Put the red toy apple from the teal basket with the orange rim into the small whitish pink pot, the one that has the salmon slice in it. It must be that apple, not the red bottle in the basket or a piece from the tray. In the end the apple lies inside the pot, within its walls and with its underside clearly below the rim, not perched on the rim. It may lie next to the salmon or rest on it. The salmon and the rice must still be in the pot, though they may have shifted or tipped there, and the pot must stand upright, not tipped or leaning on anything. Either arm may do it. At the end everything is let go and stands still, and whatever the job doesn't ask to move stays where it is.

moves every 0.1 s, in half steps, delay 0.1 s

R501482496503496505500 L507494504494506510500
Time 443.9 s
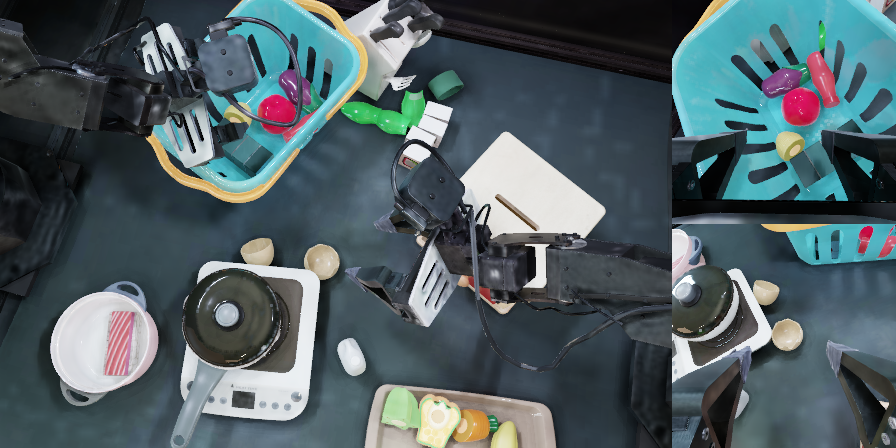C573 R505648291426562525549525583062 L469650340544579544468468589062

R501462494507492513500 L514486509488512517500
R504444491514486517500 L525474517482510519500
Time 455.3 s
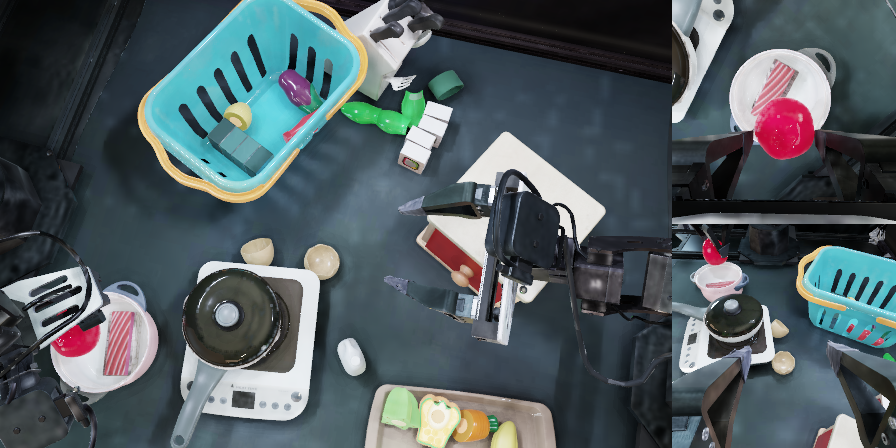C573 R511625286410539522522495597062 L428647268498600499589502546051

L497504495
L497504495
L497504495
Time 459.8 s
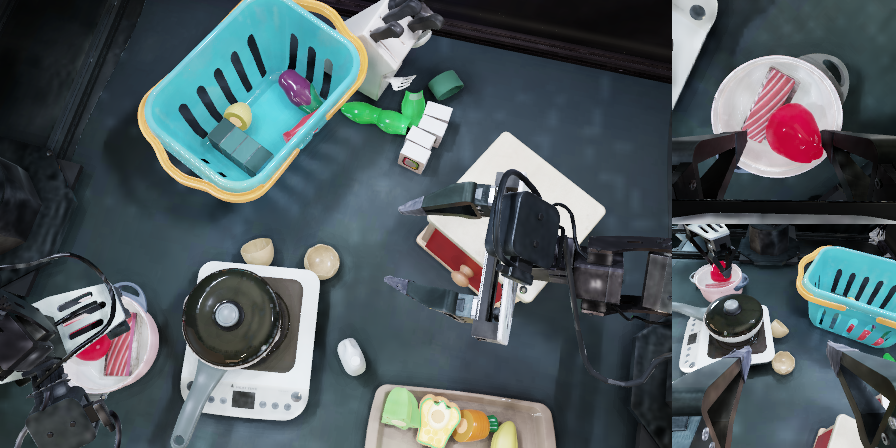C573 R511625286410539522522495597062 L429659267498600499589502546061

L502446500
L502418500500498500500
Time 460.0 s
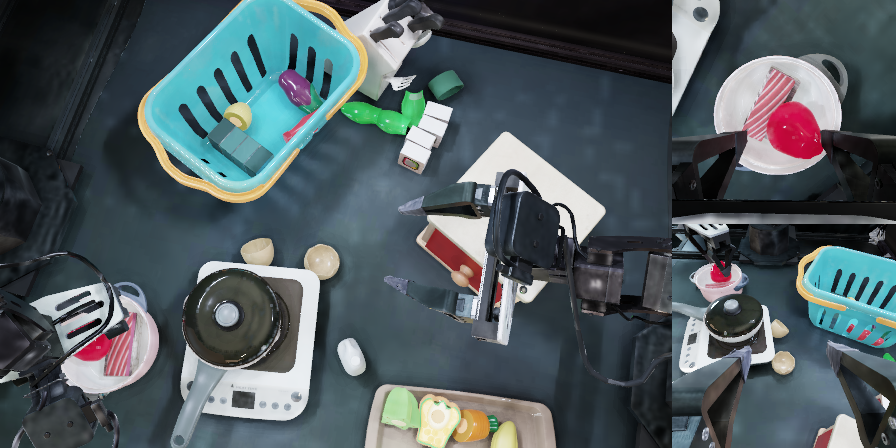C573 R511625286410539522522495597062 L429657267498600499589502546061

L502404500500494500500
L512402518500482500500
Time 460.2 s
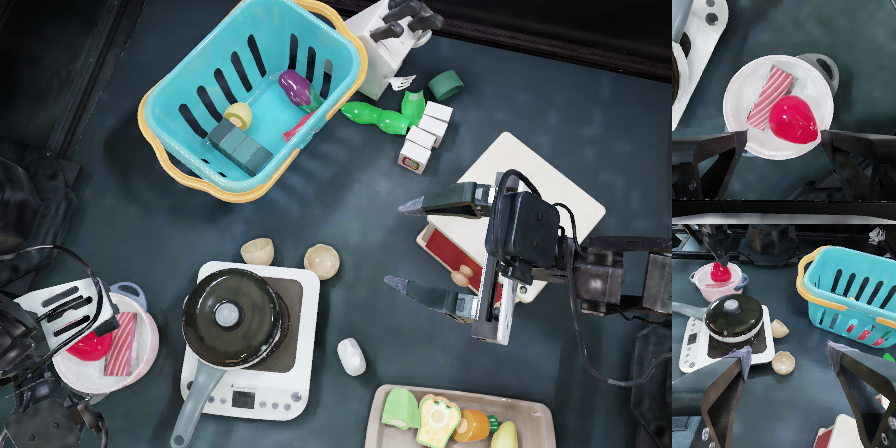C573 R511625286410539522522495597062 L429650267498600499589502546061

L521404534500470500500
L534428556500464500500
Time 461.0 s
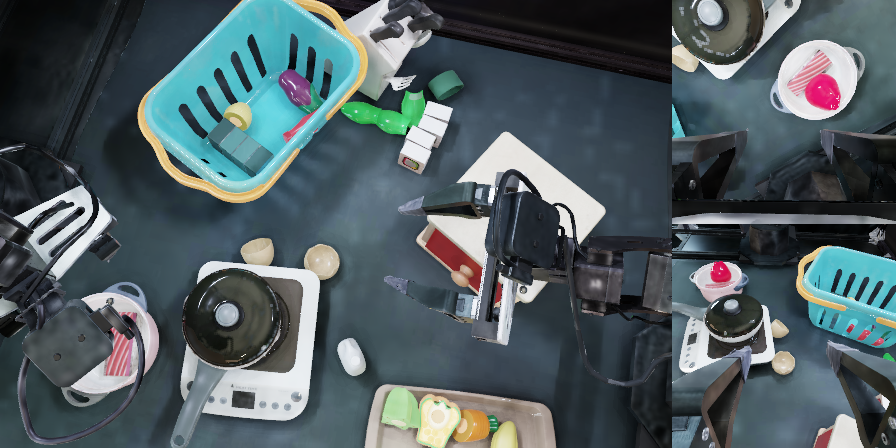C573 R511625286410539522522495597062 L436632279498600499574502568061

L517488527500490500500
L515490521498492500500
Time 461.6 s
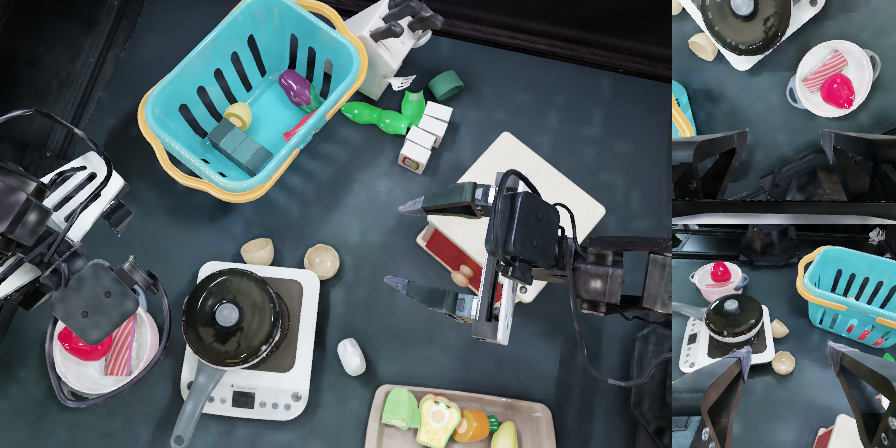C573 R511625286410539522522495597062 L440630285498600498568502574061

L511494512
L506498509
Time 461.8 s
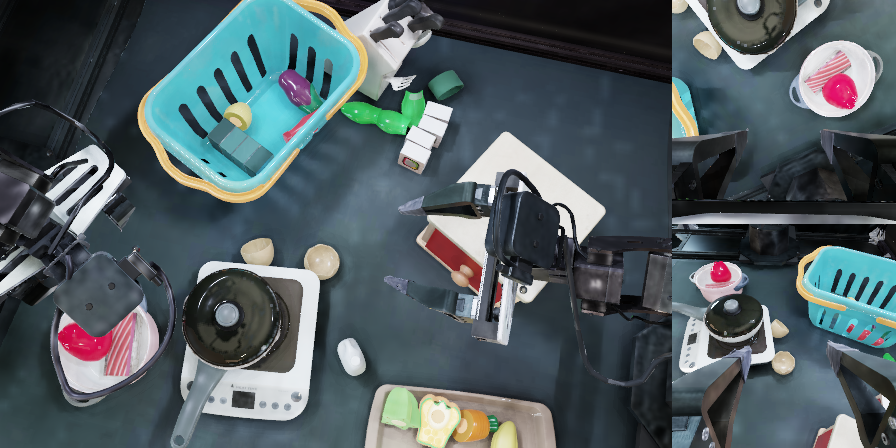C573 R511625286410539522522495597062 L440630286498600498567502575061

L505498503
L503500503
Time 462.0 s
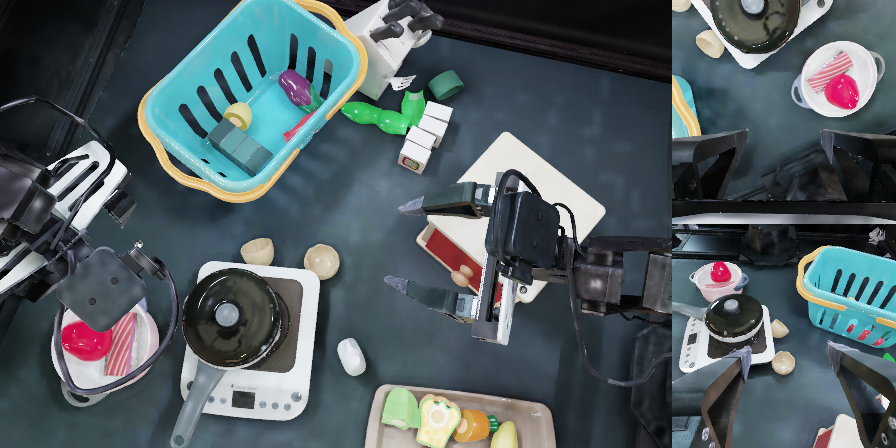C573 R511625286410539522522495597062 L441629286498600498566502575061

L503500503
L503500503
hold
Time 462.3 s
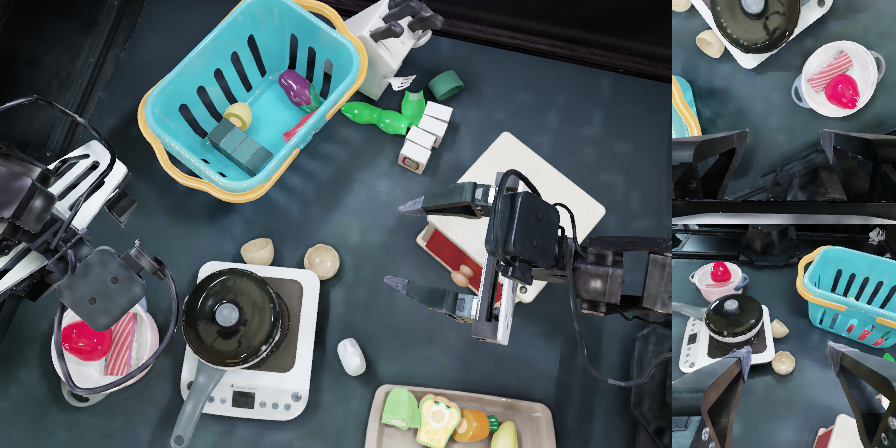C573 R511625286410539522522495597062 L441629286498600498566502575061

hold
hold
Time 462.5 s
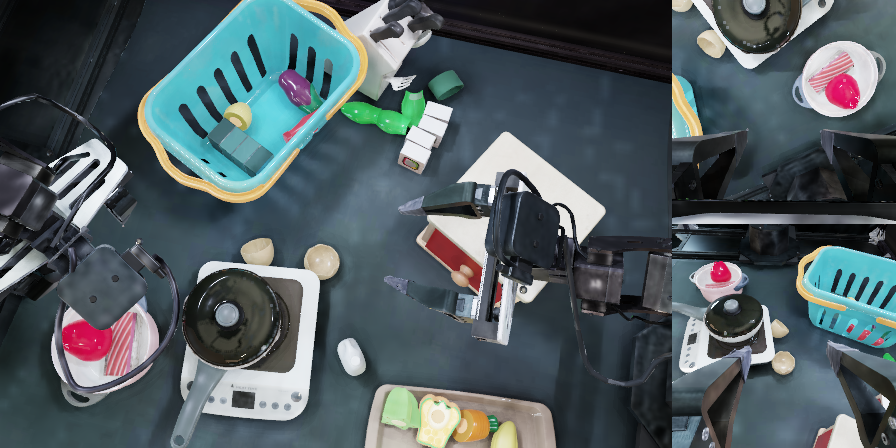C573 R511625286410539522522495597062 L441629287499600498566502575061

hold
hold
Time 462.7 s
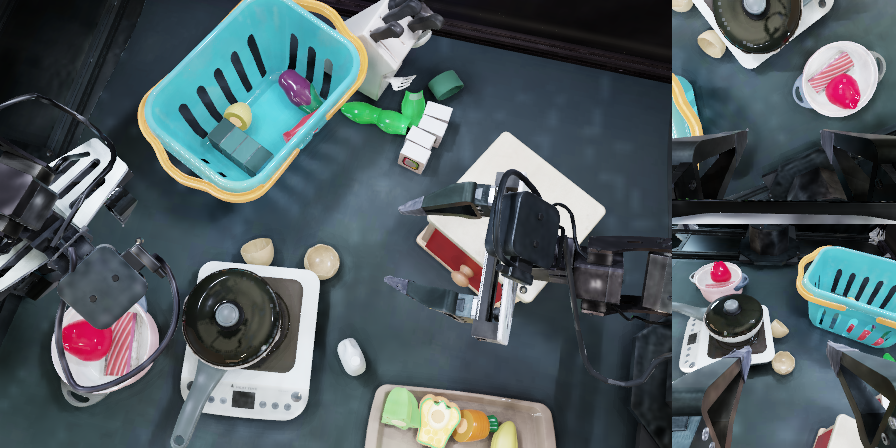C573 R511625286410539522522495597062 L441629287499600498566502575061

hold
hold
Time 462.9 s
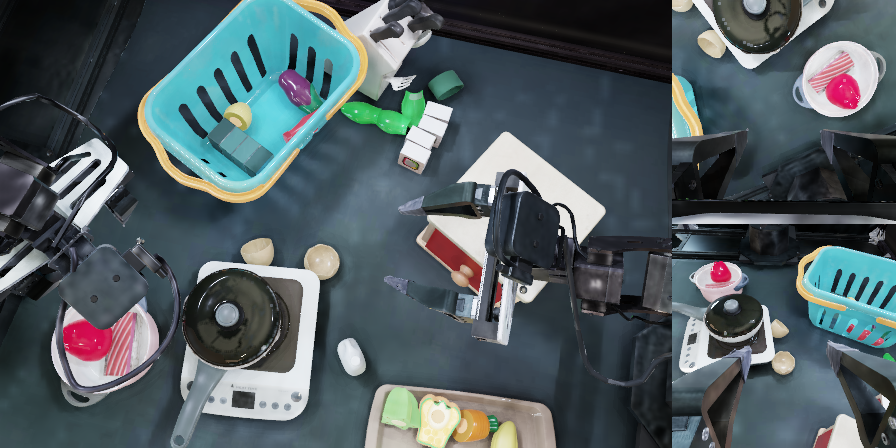C573 R511625286410539522522495597062 L441629287498600498566502575061

hold
hold
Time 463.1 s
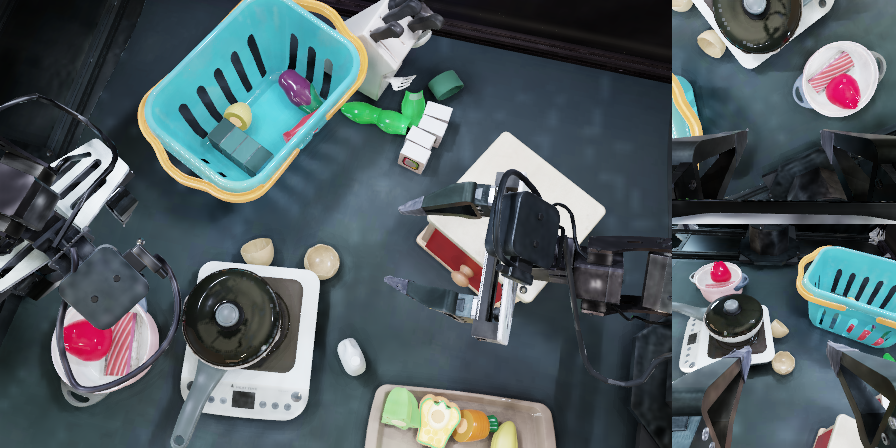C573 R511625286410539522522495597062 L441629287498600498566502575061

hold
hold
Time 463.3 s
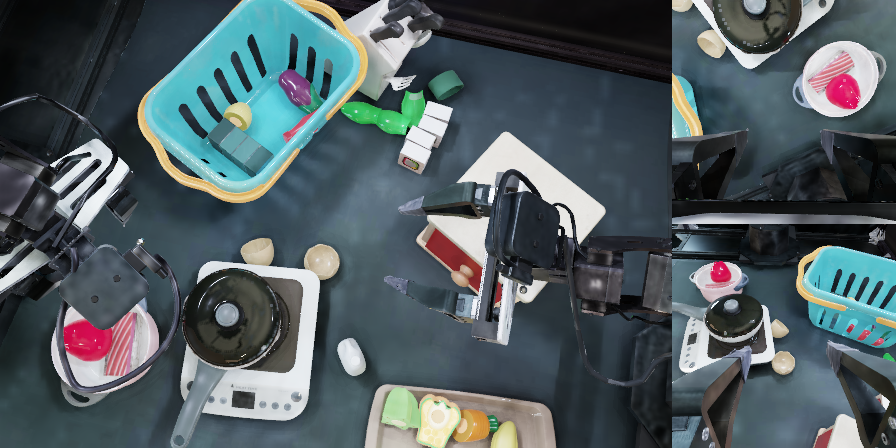C573 R511625286410539522522495597062 L441629287498600498566502575061

hold
hold
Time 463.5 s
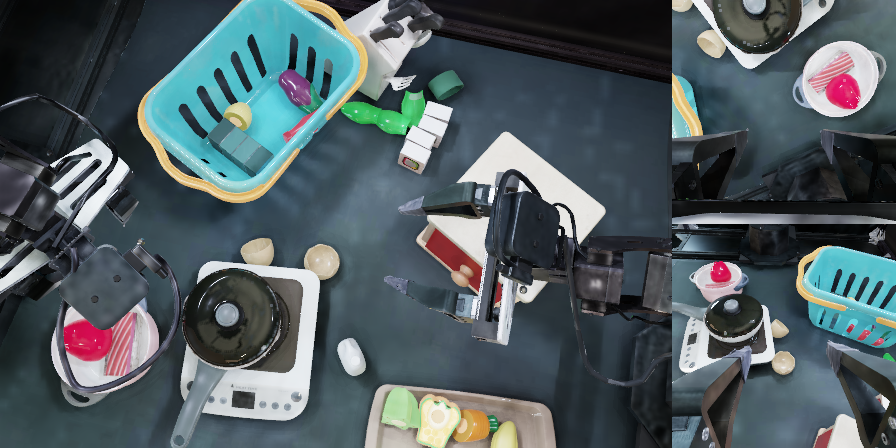C573 R511625286410539522522495597062 L441629287498600498566502575061

done
